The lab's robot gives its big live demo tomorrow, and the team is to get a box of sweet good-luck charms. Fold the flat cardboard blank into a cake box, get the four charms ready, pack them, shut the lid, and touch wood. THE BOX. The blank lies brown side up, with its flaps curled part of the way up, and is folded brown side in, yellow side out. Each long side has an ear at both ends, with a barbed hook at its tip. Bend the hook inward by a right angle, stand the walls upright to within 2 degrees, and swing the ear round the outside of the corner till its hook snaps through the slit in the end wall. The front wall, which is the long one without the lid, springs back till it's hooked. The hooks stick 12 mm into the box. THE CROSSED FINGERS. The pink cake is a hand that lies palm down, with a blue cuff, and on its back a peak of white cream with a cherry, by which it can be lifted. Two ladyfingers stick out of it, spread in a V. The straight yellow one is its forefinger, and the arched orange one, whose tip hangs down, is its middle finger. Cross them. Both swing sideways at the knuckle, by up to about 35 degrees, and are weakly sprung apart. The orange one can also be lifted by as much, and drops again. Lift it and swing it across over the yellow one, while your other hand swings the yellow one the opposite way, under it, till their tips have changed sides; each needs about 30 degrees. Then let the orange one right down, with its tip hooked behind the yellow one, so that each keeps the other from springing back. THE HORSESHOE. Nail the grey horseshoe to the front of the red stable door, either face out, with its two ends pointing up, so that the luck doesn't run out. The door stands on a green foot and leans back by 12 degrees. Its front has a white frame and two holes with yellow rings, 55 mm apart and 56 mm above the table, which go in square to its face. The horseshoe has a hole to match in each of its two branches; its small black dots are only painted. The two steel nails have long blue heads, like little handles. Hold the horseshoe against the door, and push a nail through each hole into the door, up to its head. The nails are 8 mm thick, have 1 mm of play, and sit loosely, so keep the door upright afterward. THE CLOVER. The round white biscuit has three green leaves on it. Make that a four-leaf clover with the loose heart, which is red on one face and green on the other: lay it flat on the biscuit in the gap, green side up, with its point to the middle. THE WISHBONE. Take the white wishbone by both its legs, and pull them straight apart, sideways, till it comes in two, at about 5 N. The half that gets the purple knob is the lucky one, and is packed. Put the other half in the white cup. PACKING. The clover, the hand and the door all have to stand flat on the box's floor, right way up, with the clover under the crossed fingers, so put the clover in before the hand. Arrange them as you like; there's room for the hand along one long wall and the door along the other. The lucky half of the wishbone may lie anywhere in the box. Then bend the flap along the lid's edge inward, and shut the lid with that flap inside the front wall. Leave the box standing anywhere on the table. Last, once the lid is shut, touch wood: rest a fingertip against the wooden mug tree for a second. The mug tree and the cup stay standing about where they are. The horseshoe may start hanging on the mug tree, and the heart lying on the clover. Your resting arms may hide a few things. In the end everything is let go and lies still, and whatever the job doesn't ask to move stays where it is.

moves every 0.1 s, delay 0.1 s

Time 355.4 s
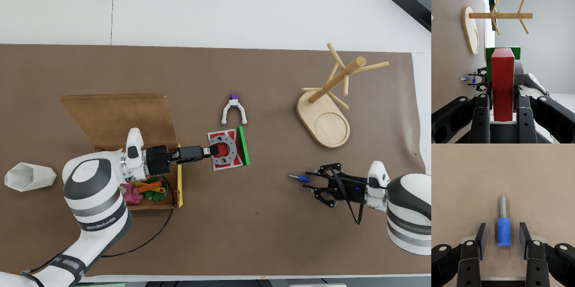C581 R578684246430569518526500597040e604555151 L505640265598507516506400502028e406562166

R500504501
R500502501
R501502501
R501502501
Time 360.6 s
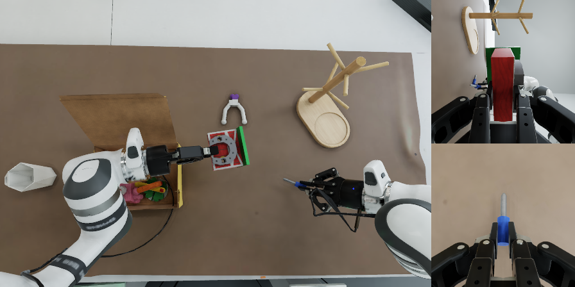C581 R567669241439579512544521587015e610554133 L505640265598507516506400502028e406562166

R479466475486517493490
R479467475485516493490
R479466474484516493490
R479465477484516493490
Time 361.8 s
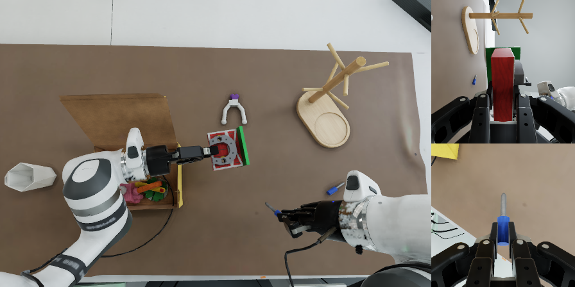C581 R542641224456589490584545531014e605554120 L505640265598507516506400502028e406562166

R475475534481515491490
R475475538481515491490
R474474541482514491490
R474474542482514491490
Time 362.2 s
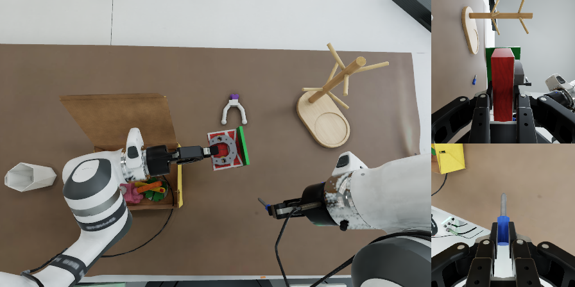C581 R534633230459589478590543506014e600553132 L505640265598507516506400502028e406562166

R474473542482515492490
R473473542482515492490
R472472541482515492490
R469470541482515493490
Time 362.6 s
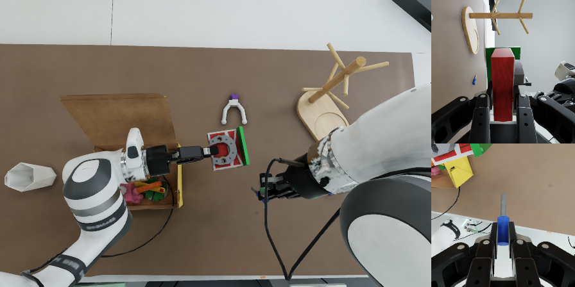C581 R528626238462586467592534482014e594555149 L505640265598507516506400502028e406562166

R466469540482515494490
R464468540482516495490
R464469540482516496490
R464469540483516496490
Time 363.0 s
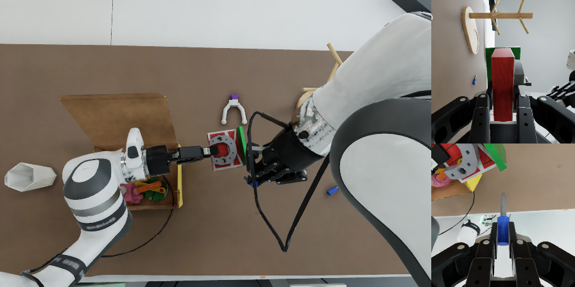C581 R520618247462582457590521461014e588562166 L505640265598507516506400502028e406562166

R464470539483515496490
R469482533487511497490
R475493527491507498490
R481499519495504500490
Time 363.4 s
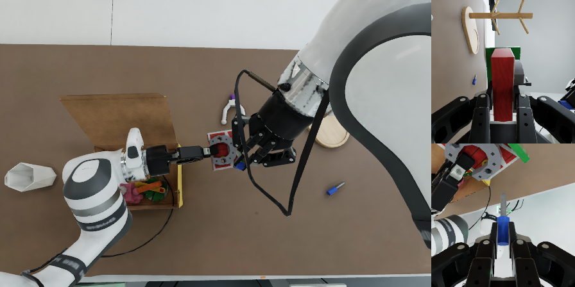C581 R513612255459576449583507445014e584572182 L505640265598507516506400502028e406562166

R485501512498502501490
R487500506
R489499503
R489500502
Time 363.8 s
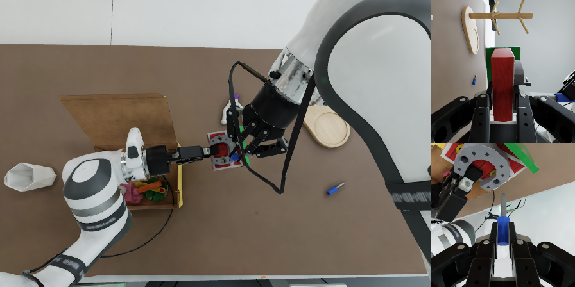C581 R511615258459574447582504443014e582578188 L505640265598507516506400502028e406562166

R489502502
R488504502
R488503501
R488502502
R488500502502500502490
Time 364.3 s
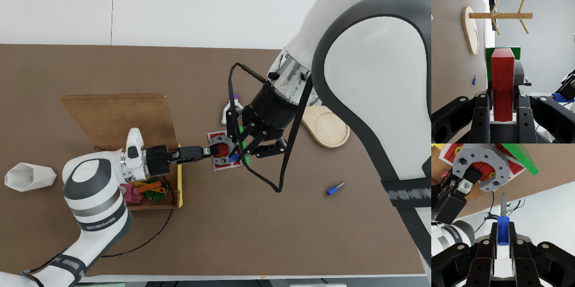C581 R511616258459574446582503443014e582578188 L505640265598507516506400502028e406562166

R488500502502500502490
R489499502502501502490
R489499502502501502490
R489499502502501502490
R489499502502501502490
R489499502502501502490
R490499501
R492499500
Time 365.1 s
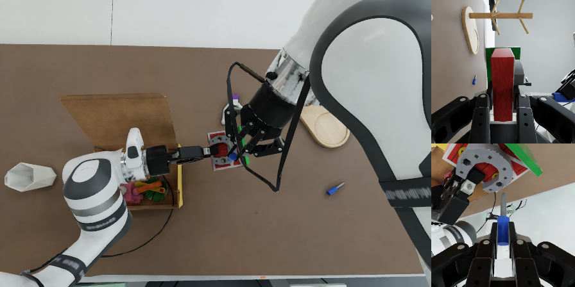C581 R510616259458574447581505442014e582578188 L505640265598507516506400502028e406562166

R495499499
R497499499
R498499499
R498499499
R498499499
R498498499
R498498499
R498498499
R498499499
R498499499
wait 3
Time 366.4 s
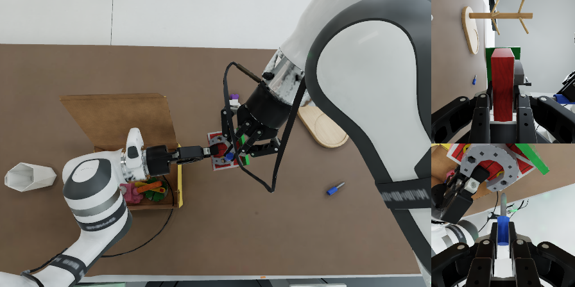C581 R509616259458574448581506442014e582578188 L505640265598507516506400502028e406562166

hold
hold
hold
hold
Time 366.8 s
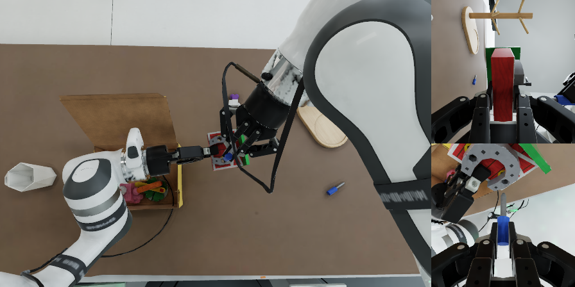C581 R508616259458574448581506442014e581578188 L505640265598507516506400502028e406562166

hold
R502502499
R502505498
R502508498
R502508498
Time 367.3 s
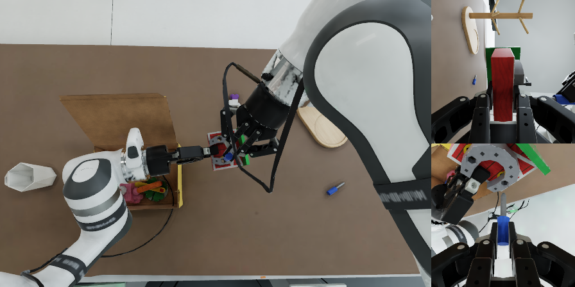C581 R508617259457574448581505441014e581578187 L505640265598507516506400502028e406562166

R502508498
R502509498
R502508499
R502506499502498501490
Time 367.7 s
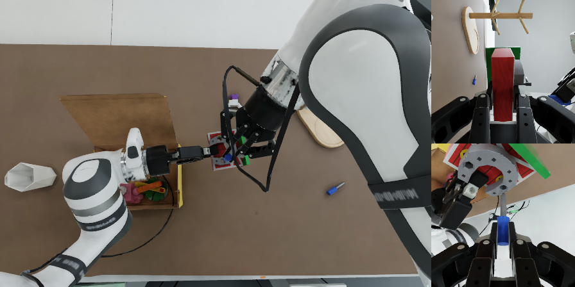C581 R508619259457574448580504440014e582577186 L505640265598507516506400502028e406562166

R502503499502498501490
R502501499502497501490
R502501499502497501490
R502501499502497501490
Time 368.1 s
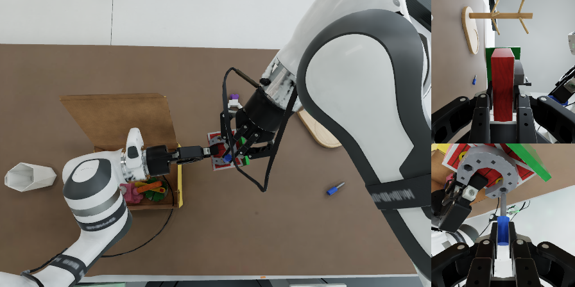C581 R508620258457574448580505440014e582577186 L505640265598507516506400502028e406562166

R502502500502497501490
R502502500502498501490
R502501500
R503501500
R503501499501497501490
R502501500501497501490
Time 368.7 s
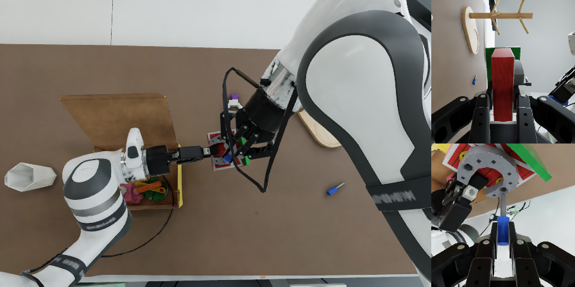C581 R508620258457574448580505440014e582576186 L505640265598507516506400502028e406562166

R502501500501497501490
R502501500501497501490
R502501500501497501490
R502501500501497501490
R502501500
R502501500
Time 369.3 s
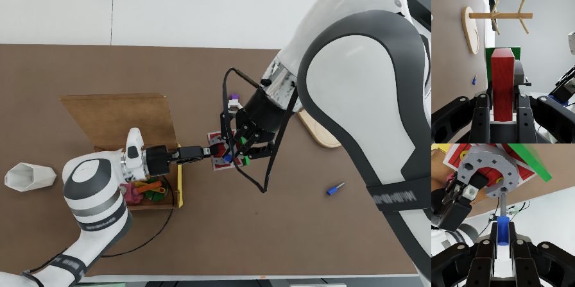C581 R508620258457574448581506441014e582576186 L505640265598507516506400502028e406562166

R502501500
R502501500
R502501500
R502501500
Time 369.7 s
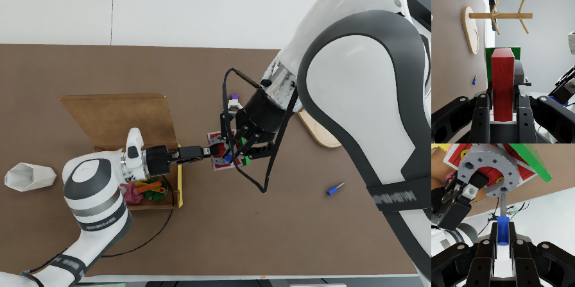C581 R508620258457574448581507442014e582576186 L505640265598507516506400502028e406562166

R501501501
R501501501
R501501501
R501501501
R501501501
R501501501
R501503501
R501504501
R501506501
R500507501
R500508501
R500509502
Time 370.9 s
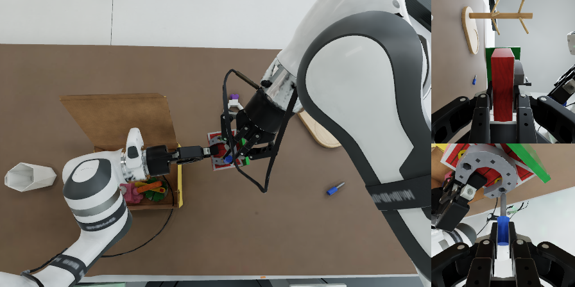C581 R509621258457573448581506442014e582576186 L505640265598507516506400502028e406562166

R500508502
R500508503
R500507504
R500507504
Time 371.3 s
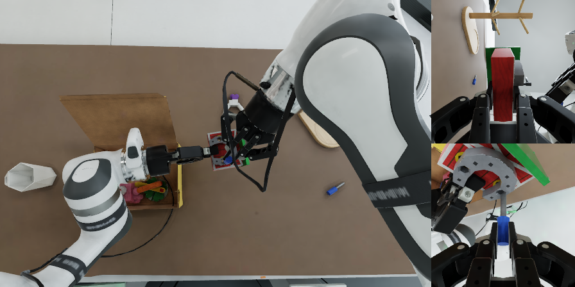C581 R509622258457573447582506443014e582576186 L505640265598507516507400502028e406562166

R499509504
R499511504
R499512504
R499513504
R499514504
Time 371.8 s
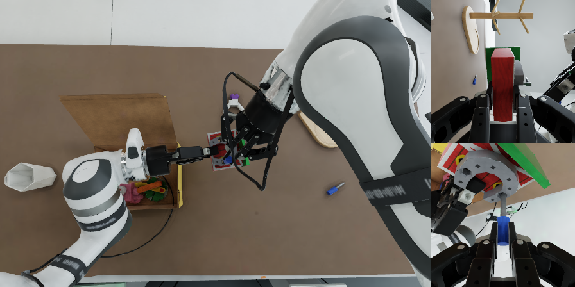C581 R509623258457573447582506443014e582576186 L505640264598507516507400502028e406562166

R498513503
R499511503
R499508503
R499507503
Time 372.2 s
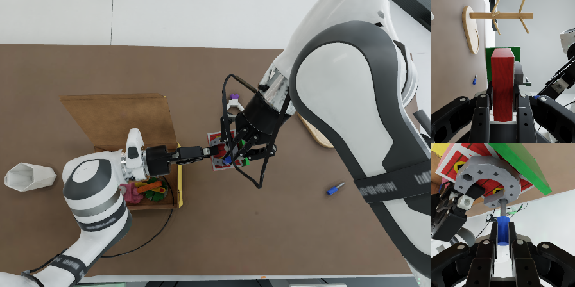C581 R509625258457573446582506443014e582576186 L505640264598507516507400502028e406562166

R499506503
R499506503
R499506503
R499506503
R499506503
R499506502
R499504501
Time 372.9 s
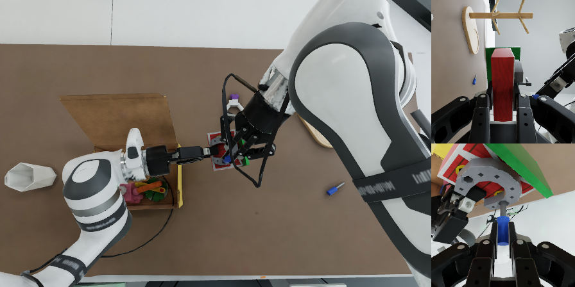C581 R508626259457573447581506442014e582576186 L505640264598507516507400502028e406562166

R500502500
hold
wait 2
R500504500
R500506500
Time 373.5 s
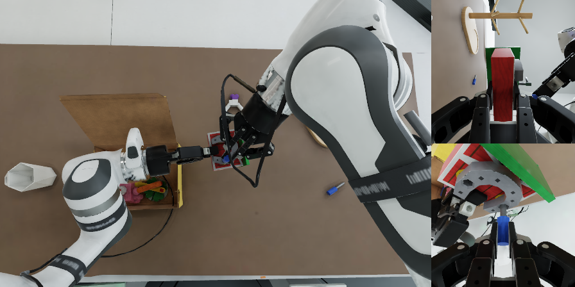C581 R508627259457574448581506442014e582576186 L505640264598507516507400502028e406562166

R500508500
R500509499
R500510499
R500510499
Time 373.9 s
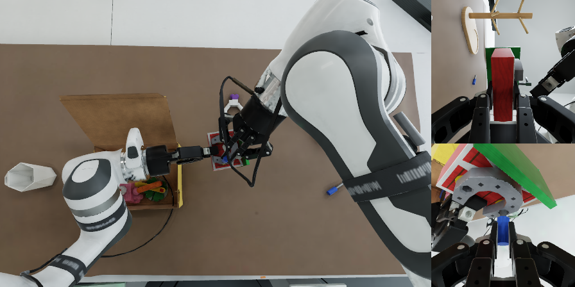C581 R508629259457574448581506442014e581576186 L505640264598507516507400502028e406562166

R501506499
R501503499
hold
hold
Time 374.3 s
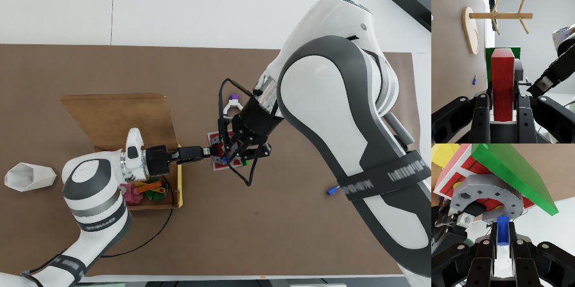C581 R508631259457574448582506442014e581576186 L505640265598507516507400502028e406562166

R501501499501501500526
R501501499501501500526
R501501499500500500526
R501499498500500500516
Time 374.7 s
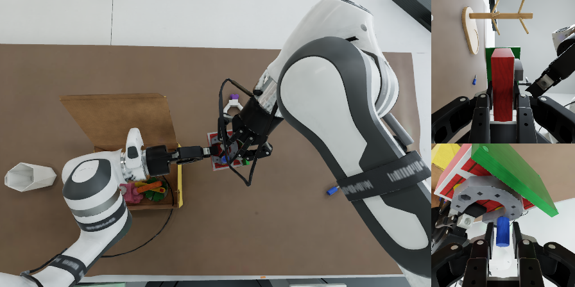C581 R508631259457574448581506442030e581576185 L505640265598507517507400502028e406562166

R500497499
R500497499
R500497499
R500497499
R500497499
R500497499
R500497499
R500497499
R500497499
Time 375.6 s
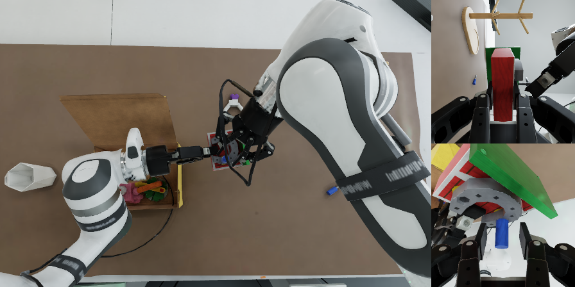C581 R508632259458574448581506442040e581576185 L505640265598507517507400502028e406562166

R500498499
R505486504
R509473509
R515463514
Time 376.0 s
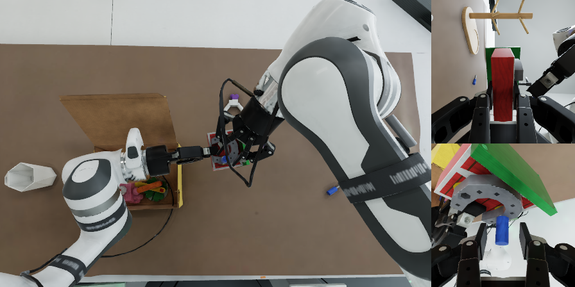C581 R508630259457575449581507442040e582576185 L505640265598507516507400502028e406562166

R519457518500501499500
R525473515502503494500
R529493510505505490500
R532513501507505486500
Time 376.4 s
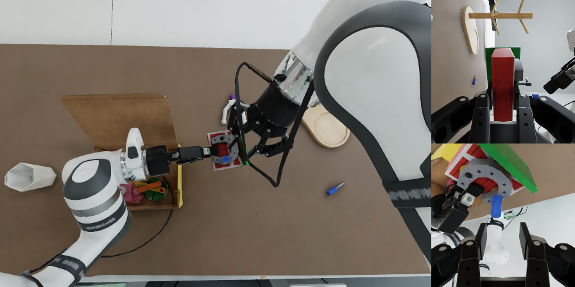C581 R515619262458577452581508442040e584575185 L505640264598507516507400502028e406562166

R534522492509506485500
R528521487509506487500
R531522481510506487500
R535524479511506486500
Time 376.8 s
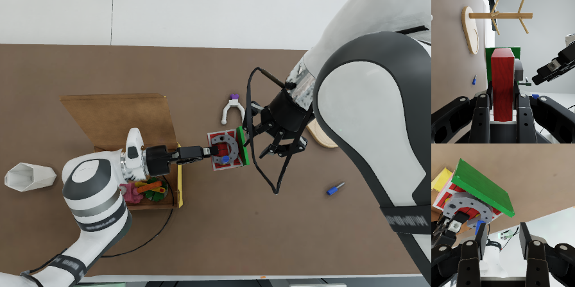C581 R524625263468586461579502439040e585570178 L505640264598507516507400502028e406562166

R532522481509506488500
R533524480510506488500
R536525481511507487500
R531523484509507488500
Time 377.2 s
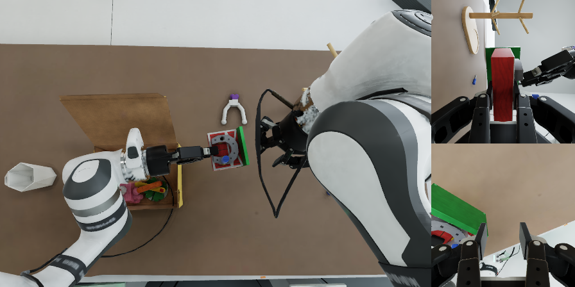C581 R534632259479594472578499437040e588562166 L505640264598507516507400502028e406562166

R532523482510508488500
R534524483511509487500
R530521486510508488500
R531522484511508488500
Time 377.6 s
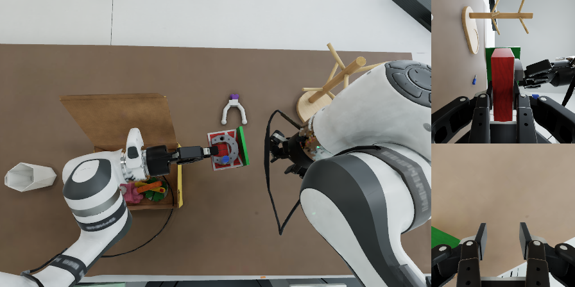C581 R544639255491598483575496434040e591557155 L505640264598507516507400502028e406562166

R533522484512509487500
R529519487511508489500
R531520485511508489500
R533521485512509488500
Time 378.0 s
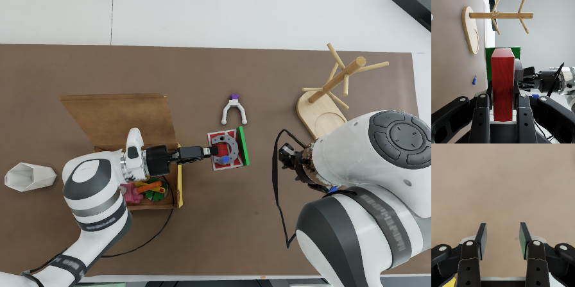C581 R553646251504600494571493430040e595555146 L505640264598507516507400502028e406562166

R529519487511509489500
R530520486512509489500
R533521487513509488500
R530517489512508489500
